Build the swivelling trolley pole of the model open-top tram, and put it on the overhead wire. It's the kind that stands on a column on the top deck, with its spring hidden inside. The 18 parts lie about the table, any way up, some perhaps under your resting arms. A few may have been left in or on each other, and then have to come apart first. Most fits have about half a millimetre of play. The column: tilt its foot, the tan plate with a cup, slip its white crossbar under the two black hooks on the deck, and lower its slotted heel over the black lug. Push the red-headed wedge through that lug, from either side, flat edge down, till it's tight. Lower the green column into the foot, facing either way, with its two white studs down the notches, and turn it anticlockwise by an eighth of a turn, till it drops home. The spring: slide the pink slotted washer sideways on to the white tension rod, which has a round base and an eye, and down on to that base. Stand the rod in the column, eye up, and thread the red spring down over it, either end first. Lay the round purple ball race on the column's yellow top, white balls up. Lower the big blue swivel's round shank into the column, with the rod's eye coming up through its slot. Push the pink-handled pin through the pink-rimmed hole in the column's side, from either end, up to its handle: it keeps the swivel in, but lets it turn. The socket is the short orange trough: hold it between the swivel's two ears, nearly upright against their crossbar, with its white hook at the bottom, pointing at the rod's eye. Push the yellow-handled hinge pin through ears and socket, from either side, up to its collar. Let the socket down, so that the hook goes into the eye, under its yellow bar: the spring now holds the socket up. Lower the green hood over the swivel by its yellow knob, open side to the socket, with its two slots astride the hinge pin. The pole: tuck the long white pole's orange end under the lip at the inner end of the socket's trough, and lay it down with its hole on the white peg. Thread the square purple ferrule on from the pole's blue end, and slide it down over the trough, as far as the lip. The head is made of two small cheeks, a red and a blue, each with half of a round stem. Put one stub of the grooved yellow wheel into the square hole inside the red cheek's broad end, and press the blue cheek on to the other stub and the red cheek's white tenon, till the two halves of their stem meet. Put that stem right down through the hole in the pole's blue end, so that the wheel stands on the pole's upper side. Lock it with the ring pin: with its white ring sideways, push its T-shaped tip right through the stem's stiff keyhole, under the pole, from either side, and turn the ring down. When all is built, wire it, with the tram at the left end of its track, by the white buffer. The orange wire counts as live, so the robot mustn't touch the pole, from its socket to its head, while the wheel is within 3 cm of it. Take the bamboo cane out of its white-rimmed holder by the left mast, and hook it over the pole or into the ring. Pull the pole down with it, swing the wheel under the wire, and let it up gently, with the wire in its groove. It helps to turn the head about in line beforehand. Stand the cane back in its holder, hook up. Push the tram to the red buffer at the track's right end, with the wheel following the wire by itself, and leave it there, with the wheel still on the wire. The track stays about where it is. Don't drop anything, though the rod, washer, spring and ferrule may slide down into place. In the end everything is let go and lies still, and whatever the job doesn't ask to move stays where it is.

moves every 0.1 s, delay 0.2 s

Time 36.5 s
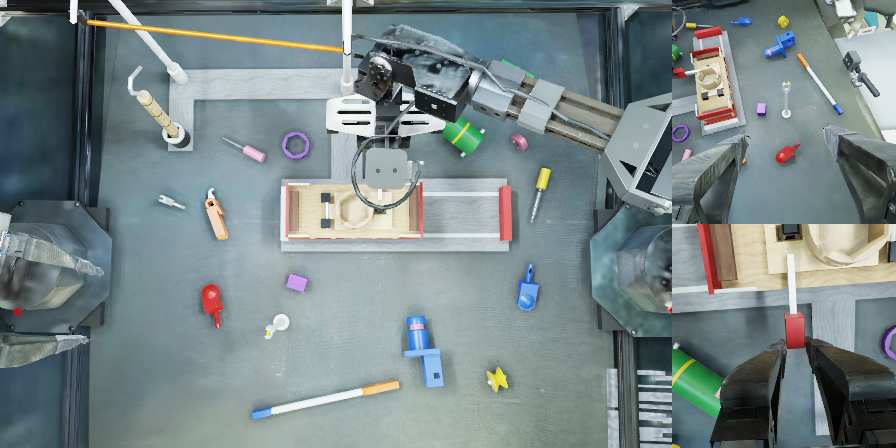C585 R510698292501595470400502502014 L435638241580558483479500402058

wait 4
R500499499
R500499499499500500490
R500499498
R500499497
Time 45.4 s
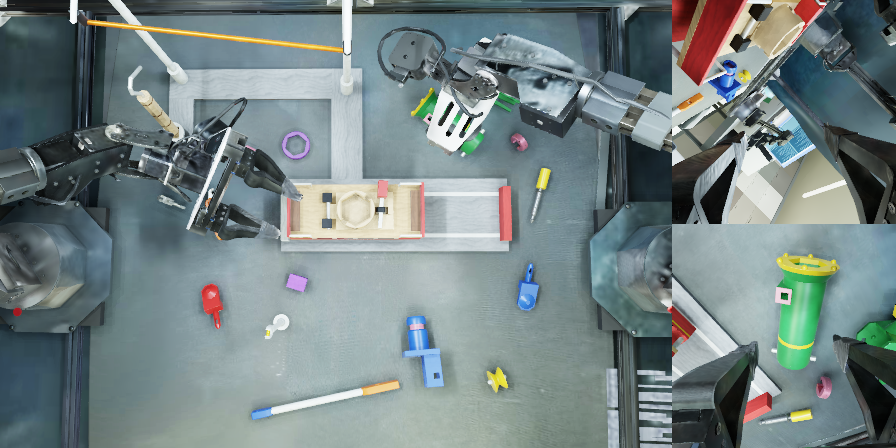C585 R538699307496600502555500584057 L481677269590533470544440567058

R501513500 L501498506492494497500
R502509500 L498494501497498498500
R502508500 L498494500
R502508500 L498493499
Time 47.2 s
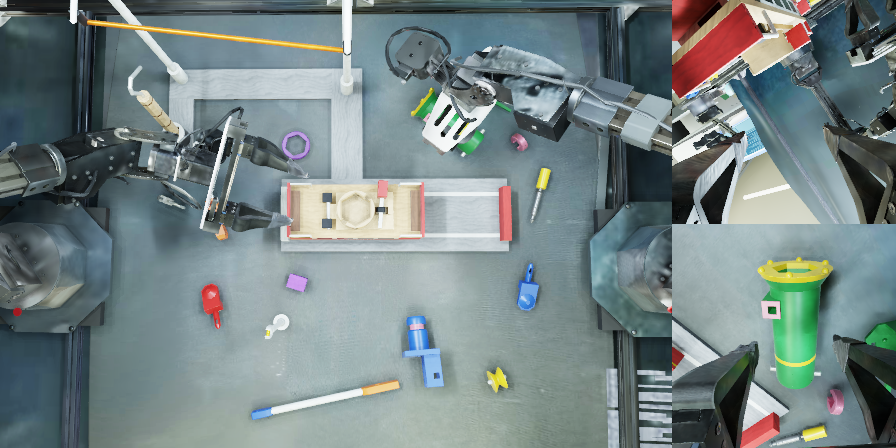C585 R538706308496600505562499578057 L483679274594526478532454583058

R500507502
R499508501
R500508502
R500507501
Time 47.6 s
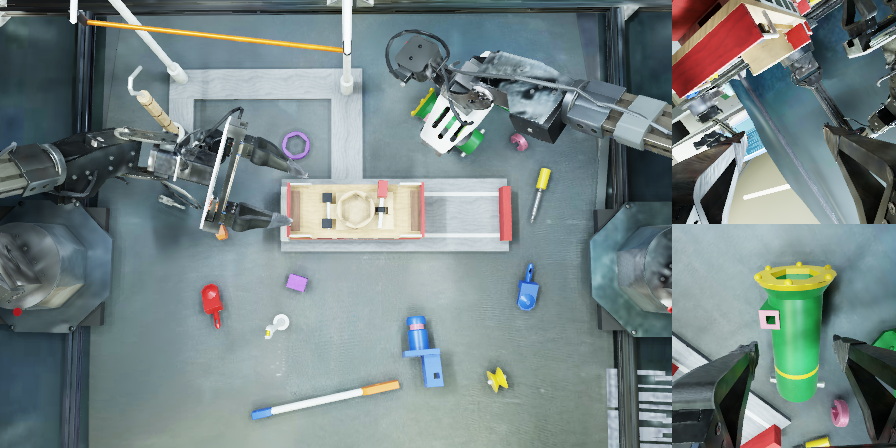C585 R538710308495600506563499577057 L483679274594526478532454583058

R500508501
R500507501
R500504501
hold
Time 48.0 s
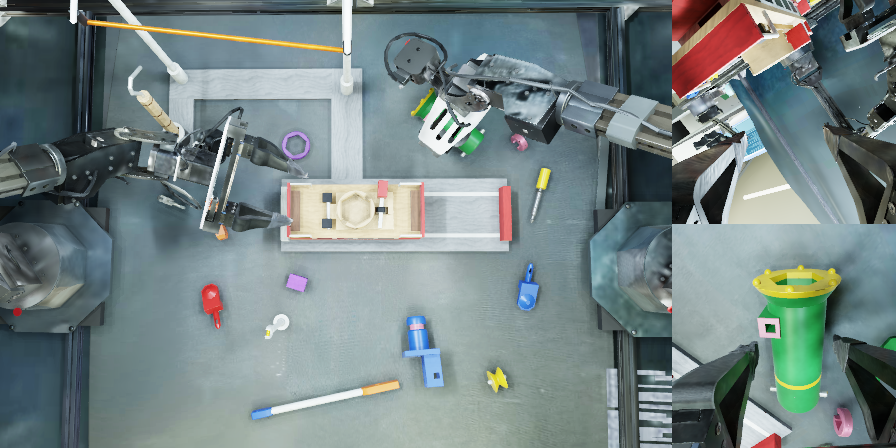C585 R538712308495600506563499577057 L483679274594526478532454583058

hold
hold
hold
R500500501501500500460
R500500501501500500460
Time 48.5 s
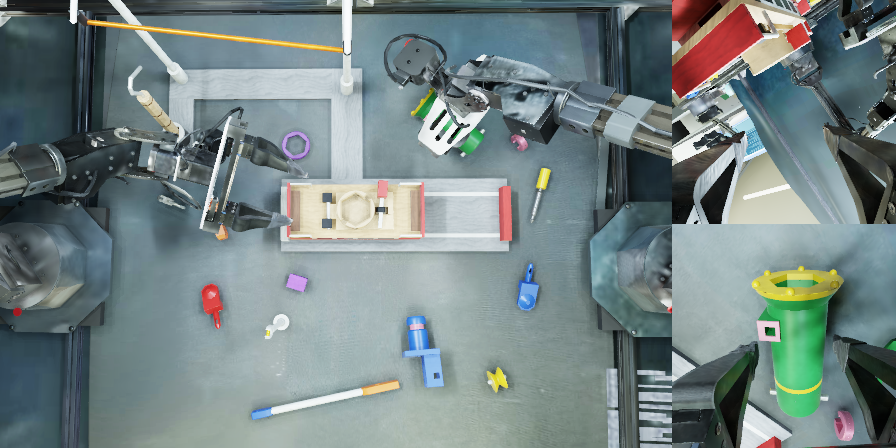C585 R538713308495600506563499577057 L483679274594526478532454583058

R501500500500500500460
R500500500500500500462
R500500500500500500462
R500500499500500500462
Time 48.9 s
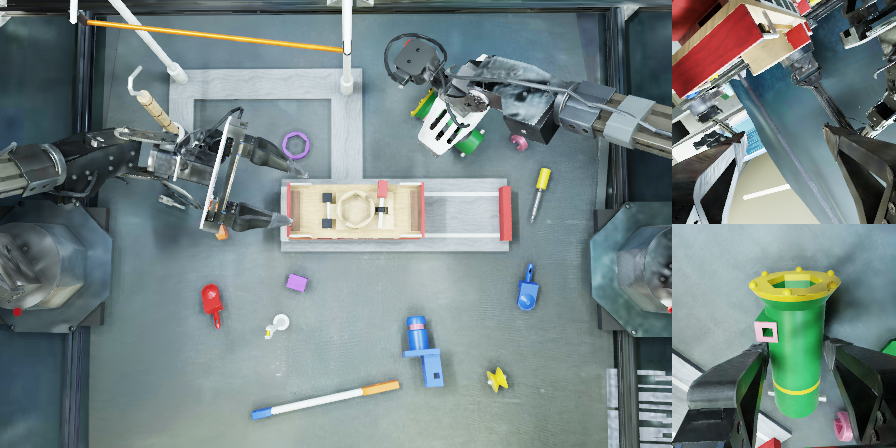C585 R538713308495600506564498577040 L483679274594526478532454583058

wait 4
R500494500
R500487500
R499478500
R497469501
R480471501506496514490
R464477499510492526490
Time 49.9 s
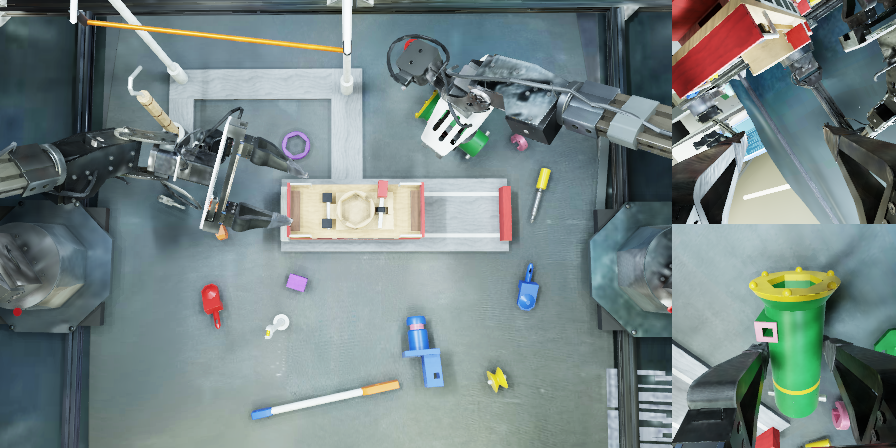C585 R540711307498600504564498577040 L483679274594526478532454583058

R448478494514492535490
R438475488515493538490
R435465483517495538490
R437457482517498538490
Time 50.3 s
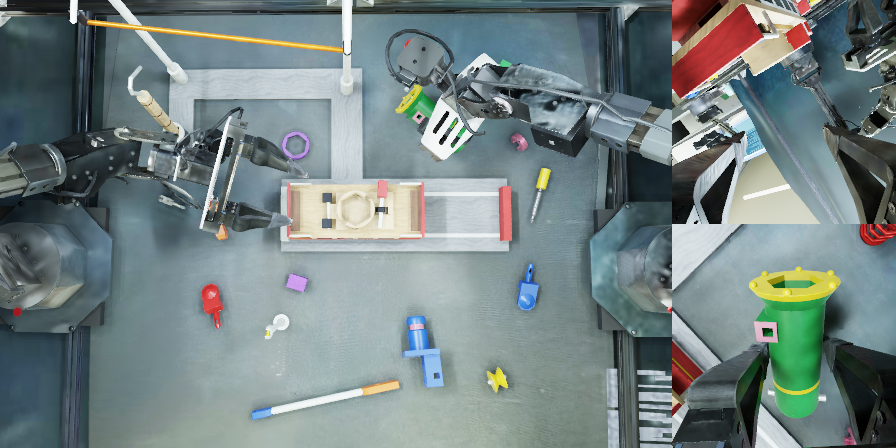C585 R528705307469594514557506582040 L483679274594526478532454583058

R443450479517502538490
R449446477516505539490
R461445468514507538490
R471447460511508536490
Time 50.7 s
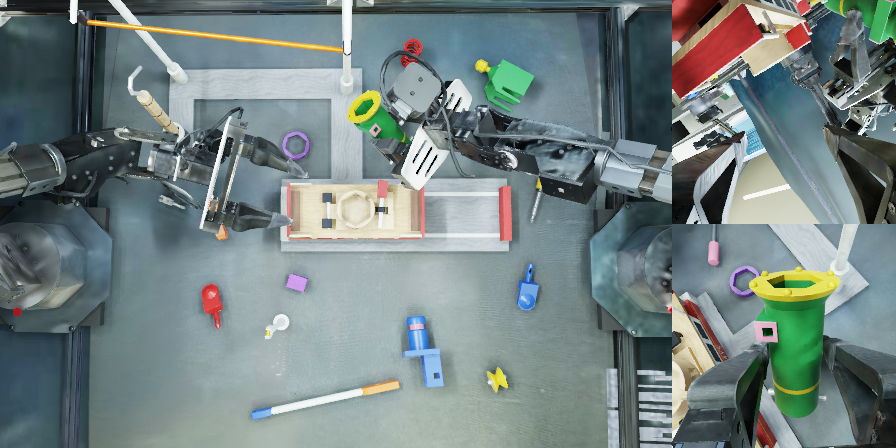C585 R508693301432567530551514585040 L483679274594526478532454583058

R484456451514505530490
R494465445519503525490
R501474450526503517490
R505482457532505512490
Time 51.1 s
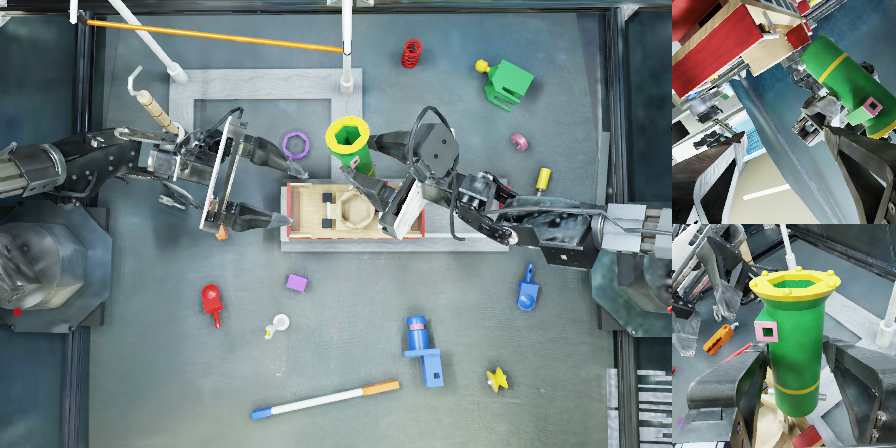C585 R498677287415530544551520584040 L483679274594526478532454583058

R505495475523506507490
R503504488513504504490
R502510498505502501490
R501510500
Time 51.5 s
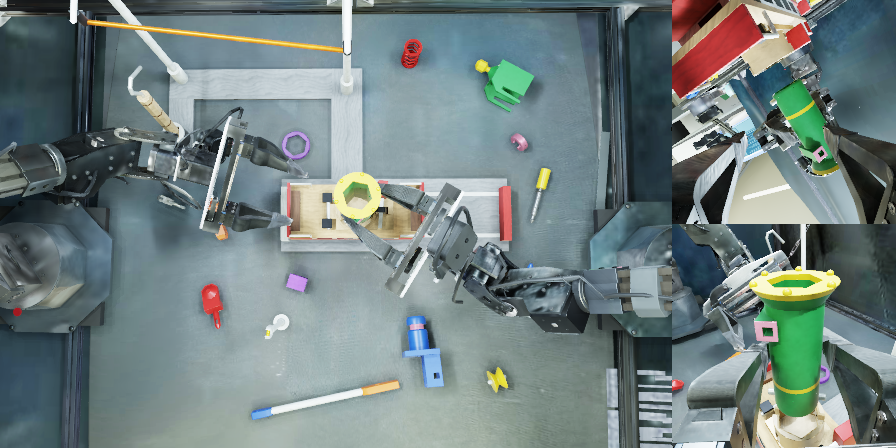C585 R499672273415503552552501585040 L483679274594526478532454583058

R500507500
R499503499
R499501498
hold
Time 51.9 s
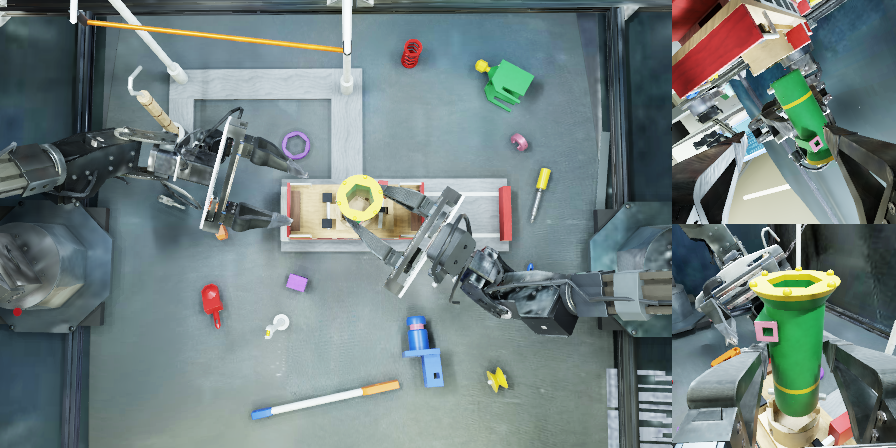C585 R500675274416502554554498584040 L483679274594526478532454583058

R499500498
hold
hold
hold
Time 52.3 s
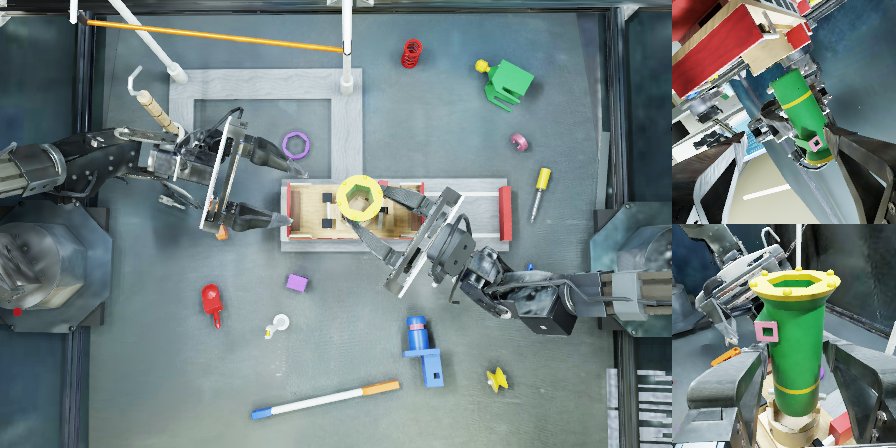C585 R500675274416501554554498584040 L483679274594526478532454583058

R498501500500499502490
R496502500499499503490
R497504501
R498504501
R499505501
R499505502
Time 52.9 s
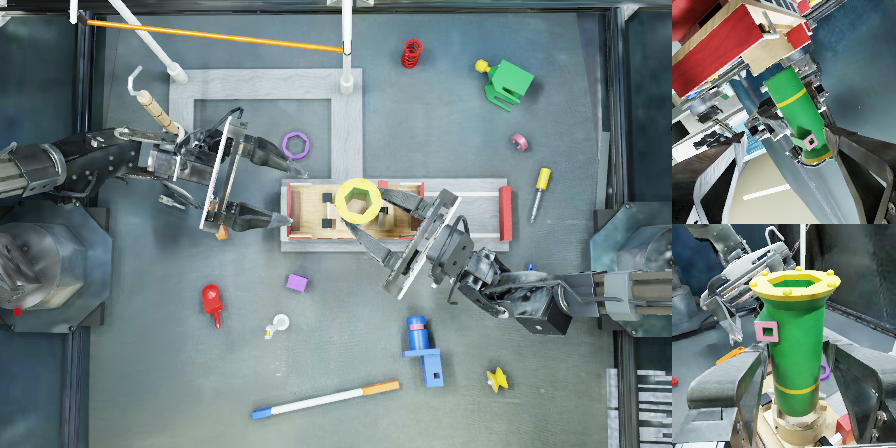C585 R499676273415500552552500585040 L483679274594526478532454583058

R499502501
R499500502
R499499502
R499499502
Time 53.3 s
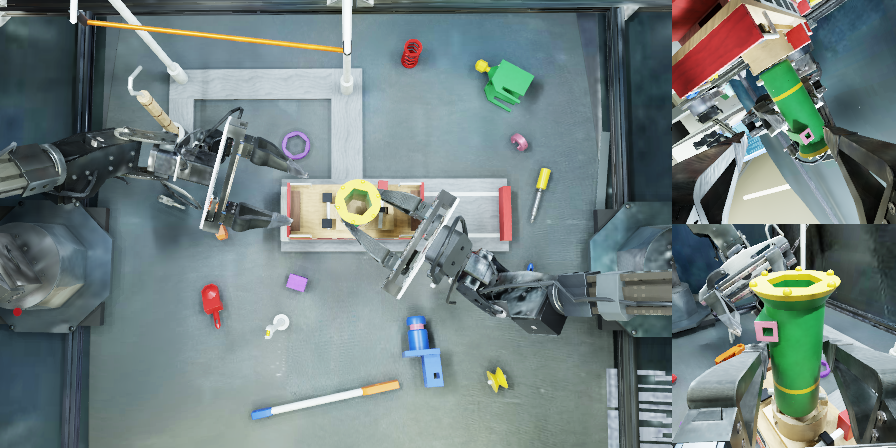C585 R499678273415500552552500585040 L483679274594526478532454583058

R499499502
R499498502
R499498501
R499498501
R499498501
R499498501
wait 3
R500497502
R500495502500502500490
R500492503
R500489502500502501490
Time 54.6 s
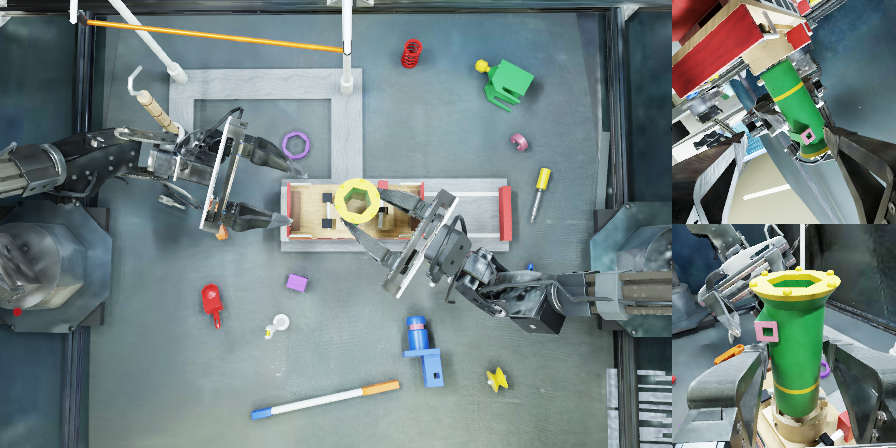C585 R499678274415500553553500585040 L483679274594526478532454583058

R500492500
R500496499
R500500499
R500503499
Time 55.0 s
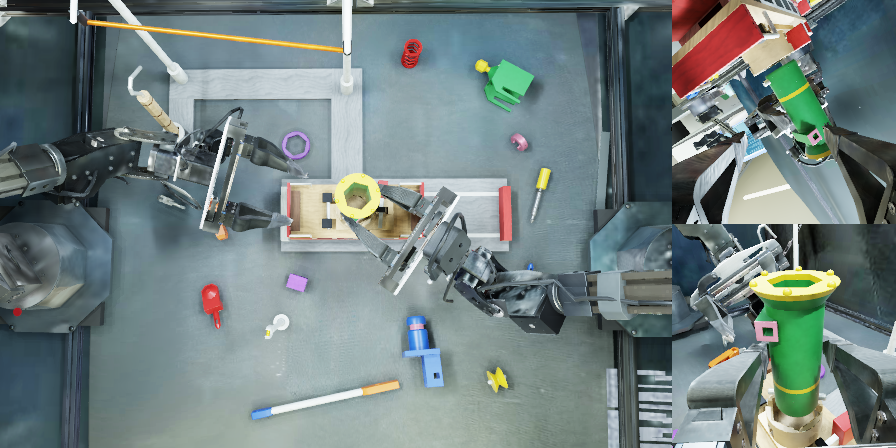C585 R499677275417500555555500583040 L483679274594526478532454583058

R499503498
R499502498
R499500498
R499500498
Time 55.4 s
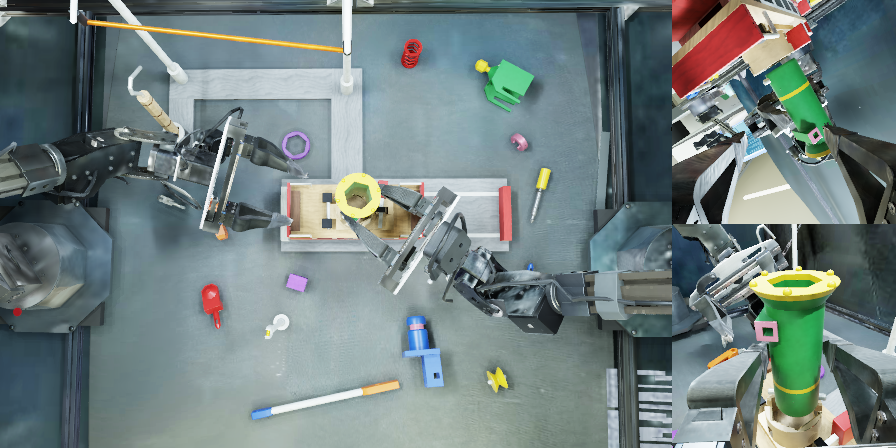C585 R499678275417500556556500583040 L483679274594526478532454583058

hold
R500500498
R500500498
R500500498
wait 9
R500503500
R500505500
R500505500
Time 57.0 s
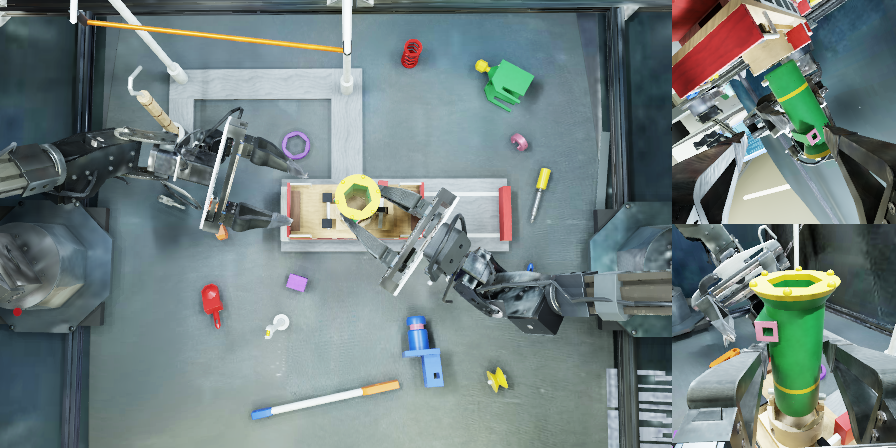C585 R499678275417499555555500583040 L483679274594526478532454583058

R500505499
R500505499500499500490
R500505500
R501505501
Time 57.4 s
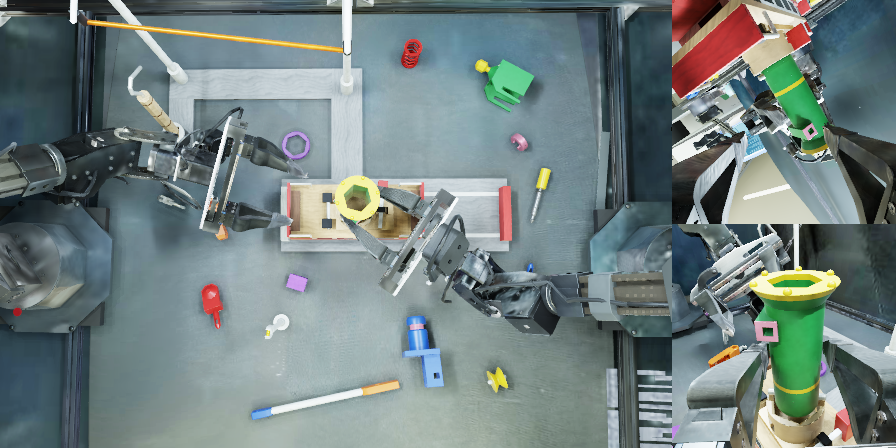C585 R499679274416499555555500584040 L483679274594526478532454583058

R501507501500499499490
R501508501
R501509501
R502509500
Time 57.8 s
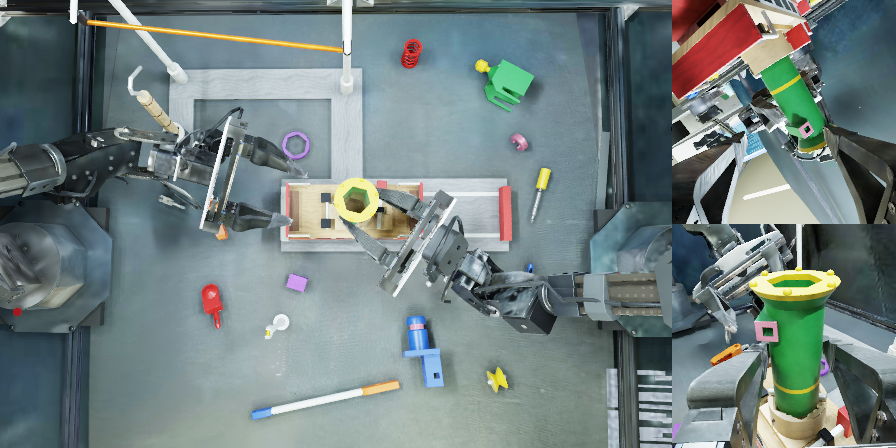C585 R499681274416499554554501584040 L483679274594526478532454583058

R501508501500499499490
R502508500
R502508500
R502508500
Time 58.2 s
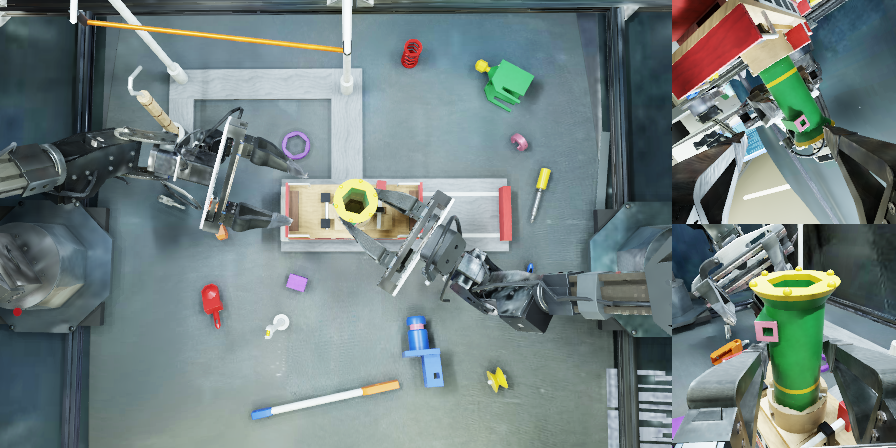C585 R498683274415499553553501585040 L483679274594526478532454583058

R502508500500499498490
R501508499
R500500500500500500490
hold
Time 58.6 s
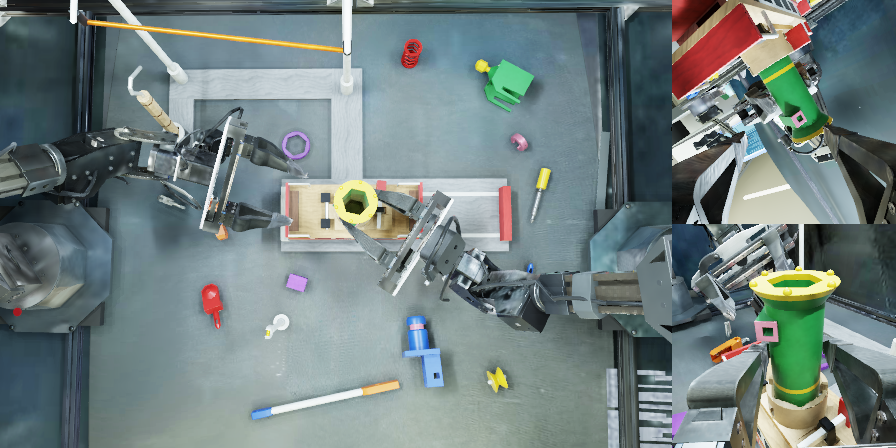C585 R498684274415499553553500585040 L483679274594526478532454583058

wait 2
R500501500500494500490
R500501499500488499490
R500500498500483499490
R501500497500482499490
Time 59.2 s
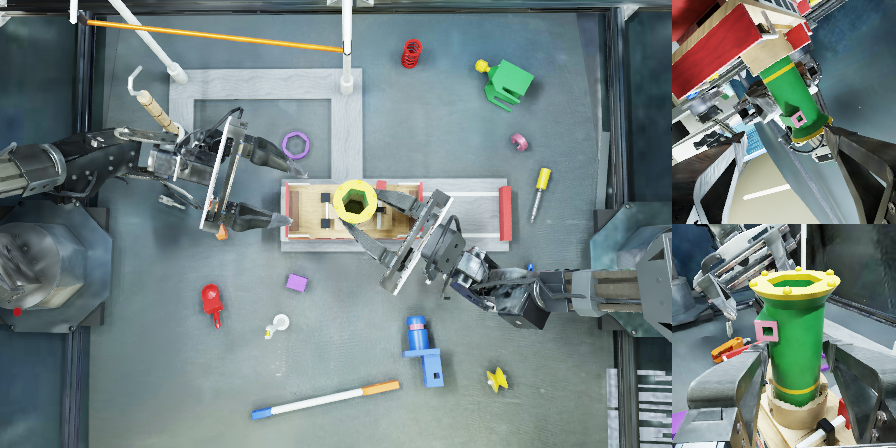C585 R498684274413498550550500587040 L483679274594526478532454583058

R501500497500482499490
R502501497500482499490
R502500496500481499490
R502500497500482499490
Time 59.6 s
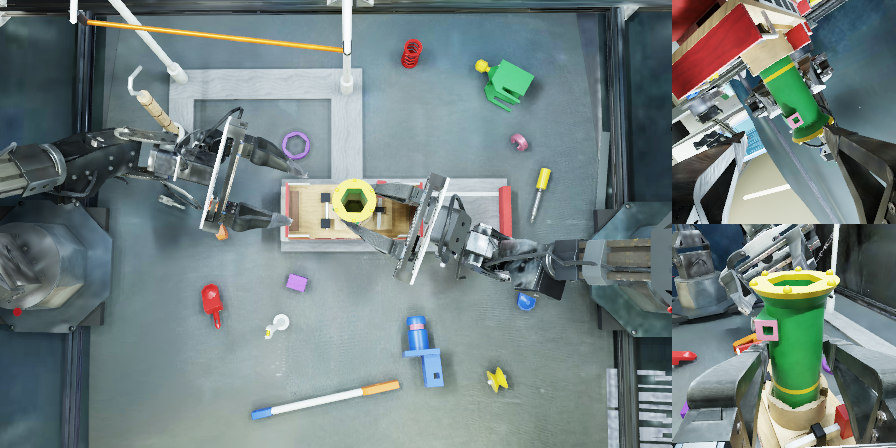C585 R498684274405499532532501595040 L483679274594526478532454583058

R503500497500482499490
R503500496500482499490
R503501496500482499490
R502501496501482499490
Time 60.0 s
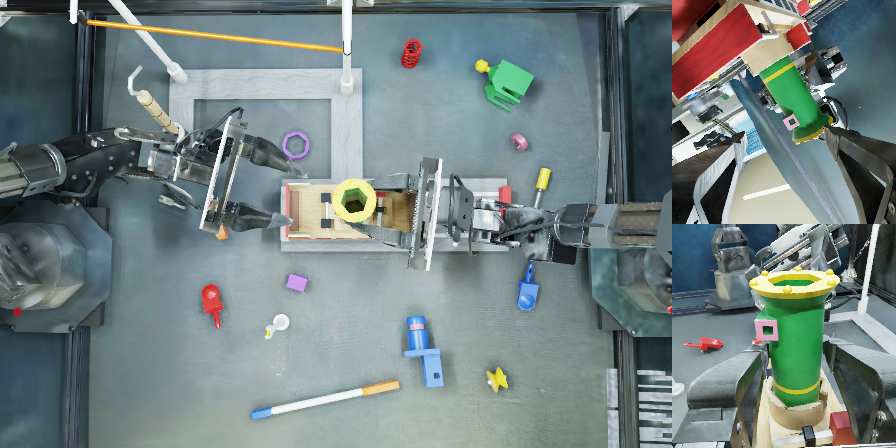C585 R498684273401499511511502599040 L483679274594526478532454583058

R501501497501485499490
R500500496501488500490
R500501497500490500490
R500501497500491500490
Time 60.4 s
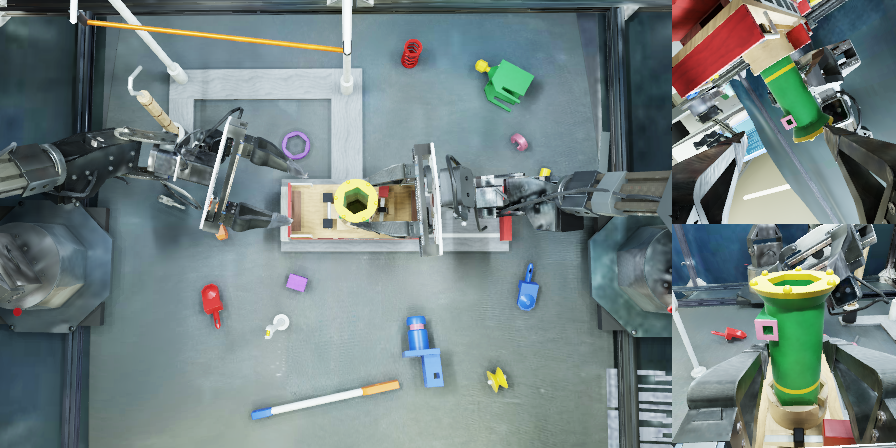C585 R498684272400500492492502600040 L483679274594526478532454583058

R501501497500491500490
R500500497500491500490
R501501497500491500490
R500501497500491500490
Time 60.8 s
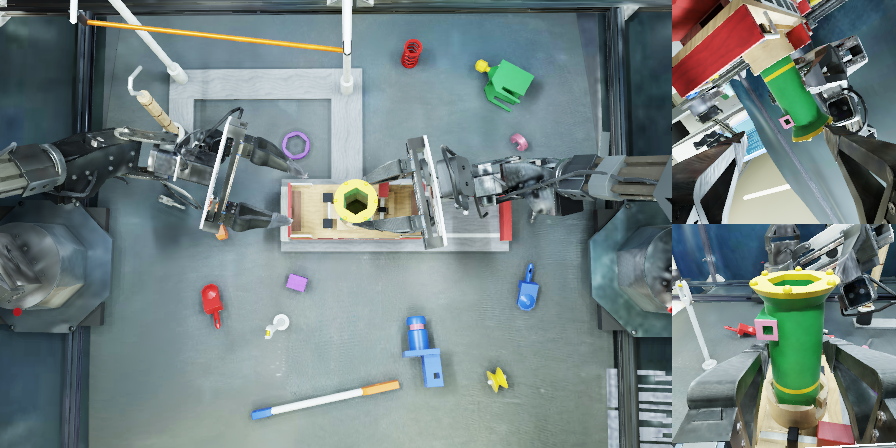C585 R498684272402500482482501598040 L483679274594526478532454583058

R501500497500491501490
R500500500500500500490
R500500500500500500490
hold
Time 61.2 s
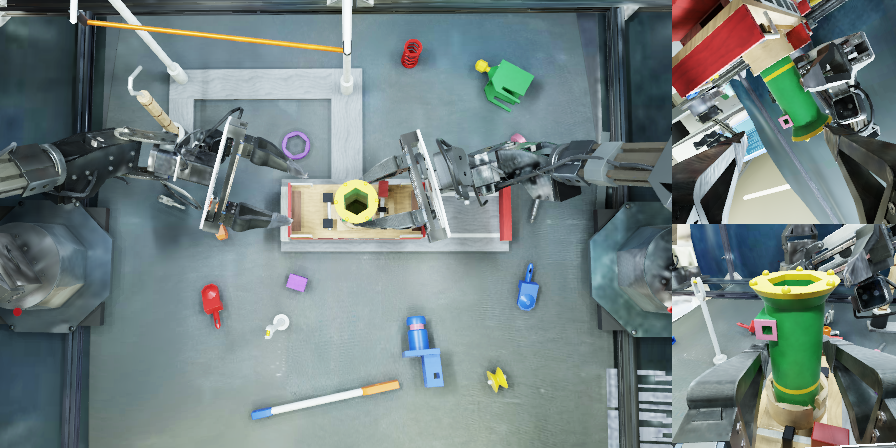C585 R498684272404500473473501596040 L483679274594526478532454583058

hold
hold
R501501500
R500503499
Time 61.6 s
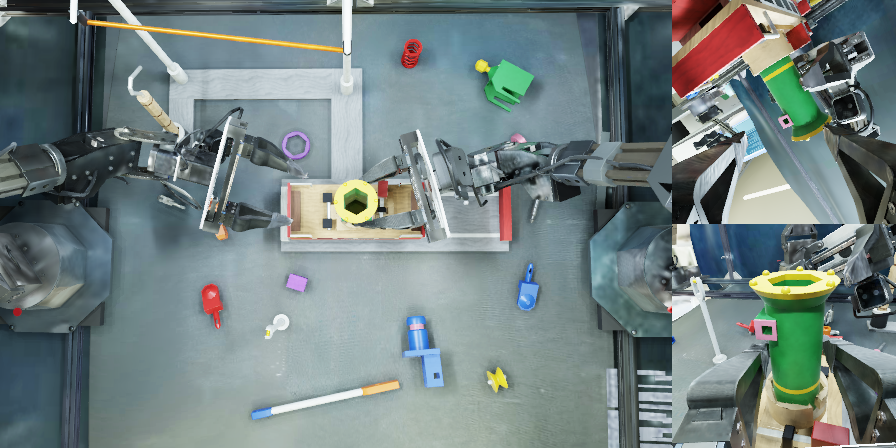C585 R498684272404500473473501596040 L483679274594526478532454583058

R500504499500501500490
R500505500
R500505499
R501506498500501500490
R500507499
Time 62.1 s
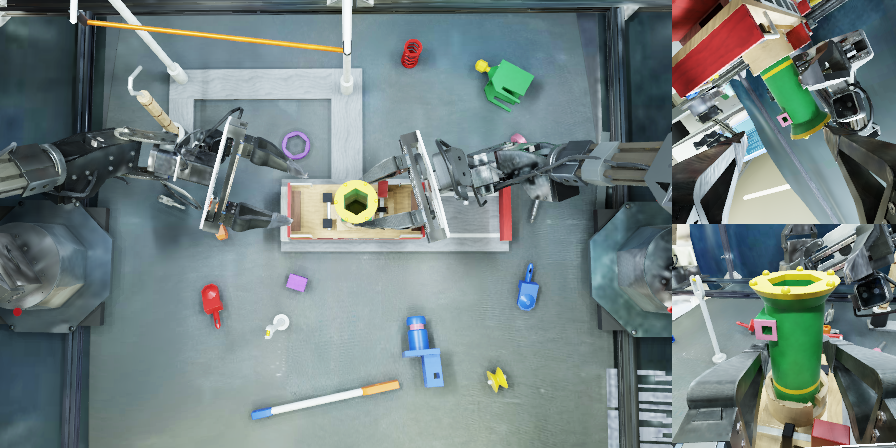C585 R498685272404500473473501596040 L483679274594526478532454583058

R500500500500500500490
hold
hold
hold
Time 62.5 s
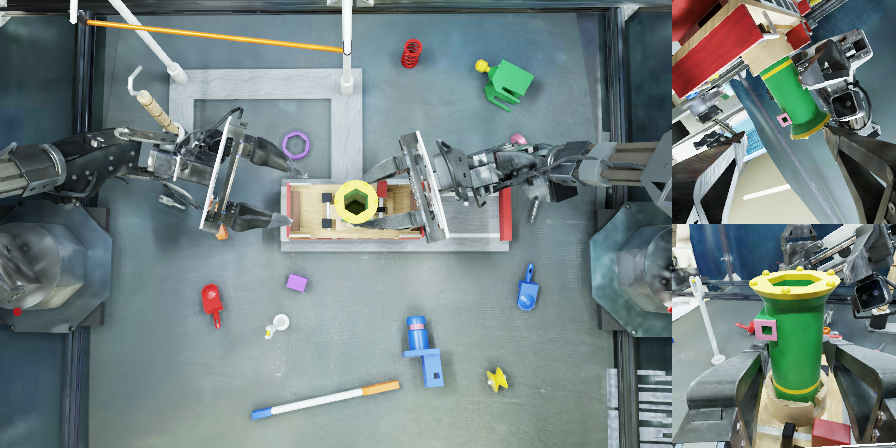C585 R498685272404499474474501596040 L483679274594526478532454583058

R500501501500500500519
R500501500500500500519
R500501500500500500517
hold
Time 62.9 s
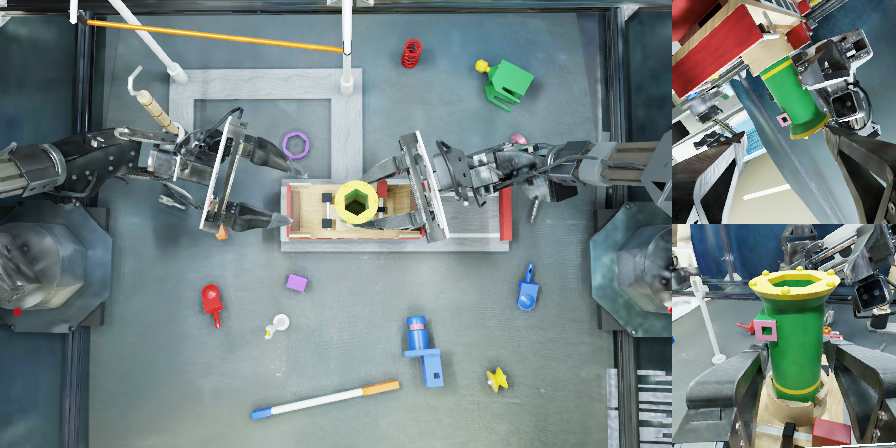C585 R498685272404499473473501596047 L483679274594526478532454583058

hold
hold
hold
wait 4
R505500502 L498502492509503502500
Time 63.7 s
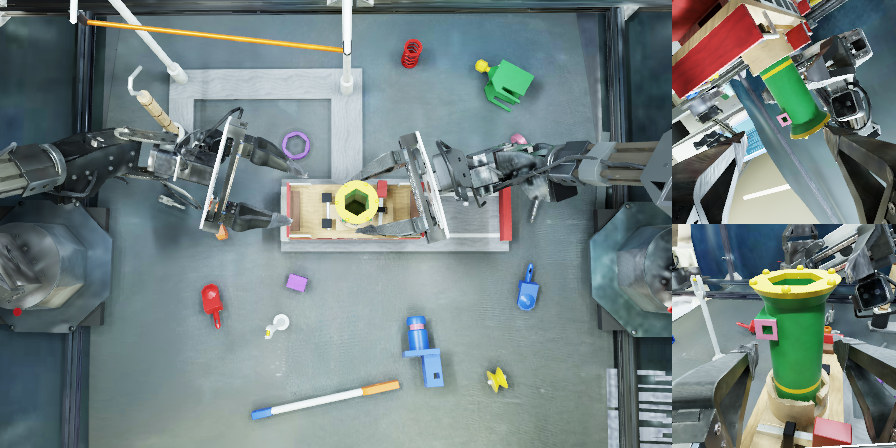C585 R498685272404499473473501596057 L483679274594526478532454583058

R511500503 L496504485517507505500
R519500506 L493504474528512508493
R524500509 L490504469534515509493
R528498510495502498500 L488504468538517507493
R530496509489503497500 L487504470540518506500
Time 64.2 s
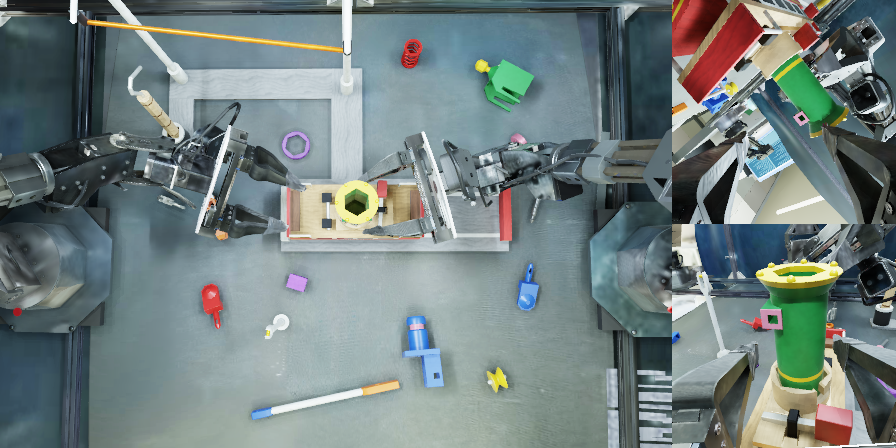C585 R501686272404499472472502596057 L481680270590537478541440568053

R532489505478502495500 L486503472540519504494
R533482502470502494500 L486503473540519503500
R530481500470502495500 L486502476540520500494
R527482499473502496500 L486501477540520499500
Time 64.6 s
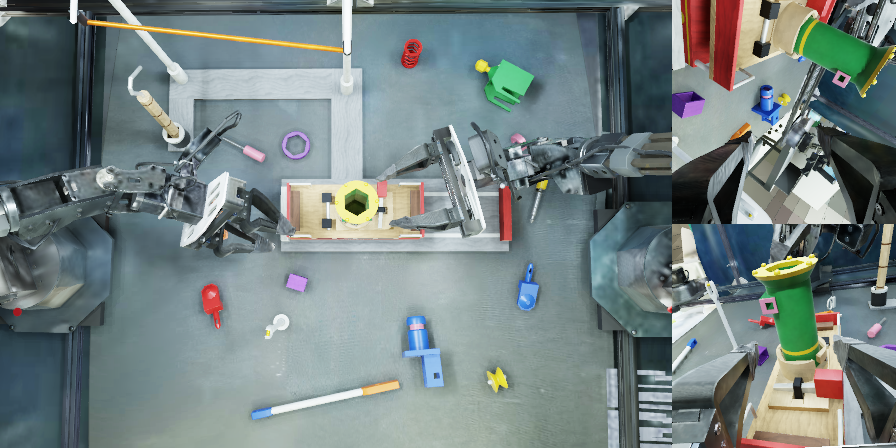C585 R511684274403499475475521594057 L477681260583553481556421525046

R518489499484501498500 L485500478539521497495
R509494501494501499500 L486499478539521495500
R505499500 L486499478539522493494
R503499500 L487498478539522492500
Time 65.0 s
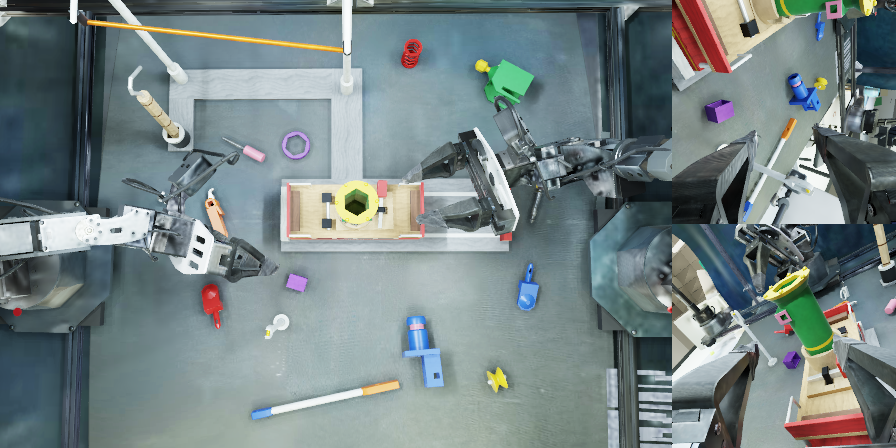C585 R518679274403496477478547585057 L473681252580558486556419481040

R503500500 L487497478538522490500
R503501500 L488496479537522489500
R502501501 L490495479536522486500
L490496478536522485500
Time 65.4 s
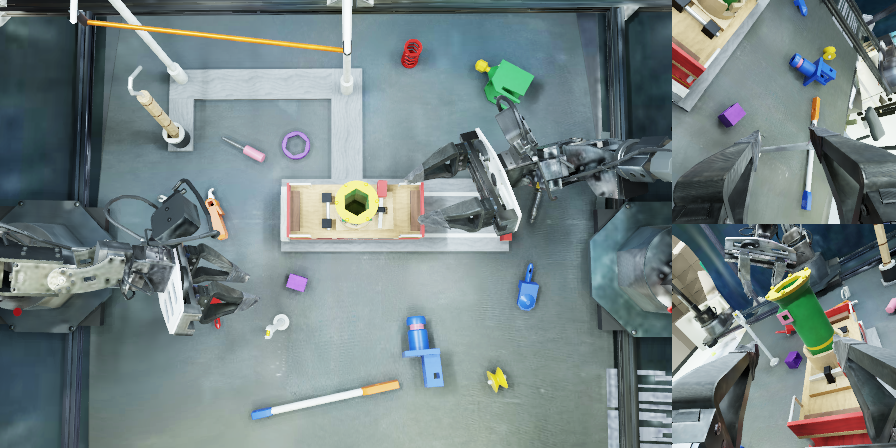C585 R519679274403496477478548585057 L467680243583555491534437430035

L492493478536522482500
L492492478535522480500
L495492483532518479500
L496495487529515479500
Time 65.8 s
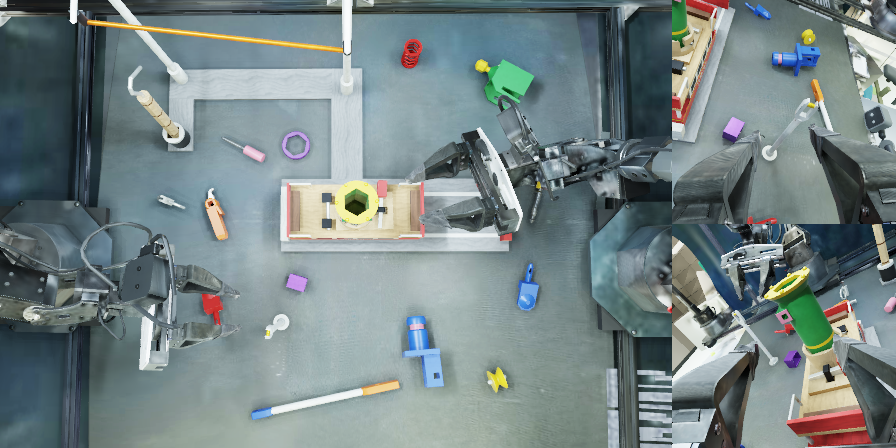C585 R519679274403496477478548585057 L463678236590543489504468405035

L505504491519510486500
L512514493510505493500
L511513496504502498500
L506507498503501499500
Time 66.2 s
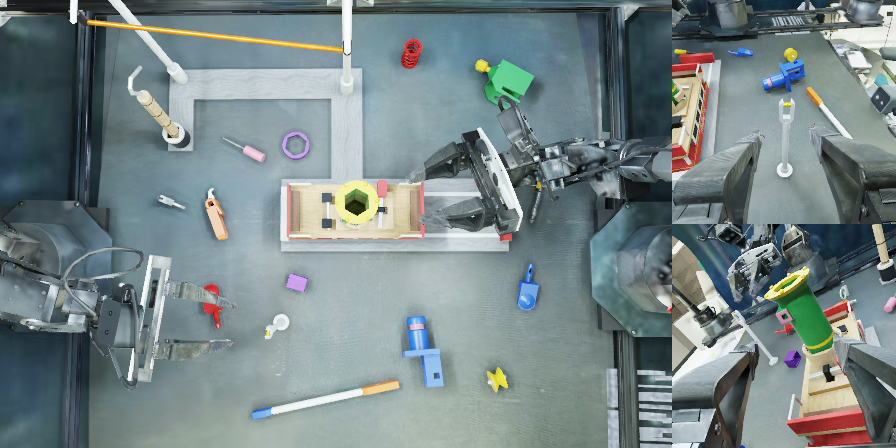C585 R519679274403496478478548585057 L462678232595528486486496401035

L503501498
L502498498
L502498498
L502498498
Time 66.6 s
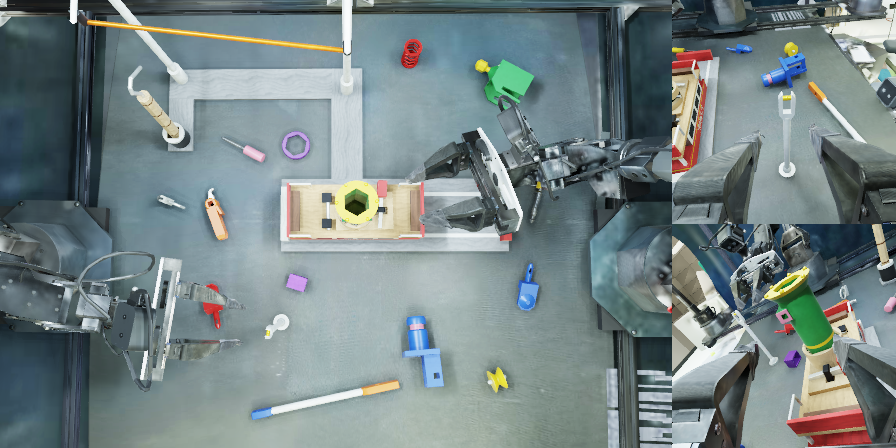C585 R519679274403496478479548585057 L464681232595529486486498401035

L502498498
L502498498
L502498498
L501499499
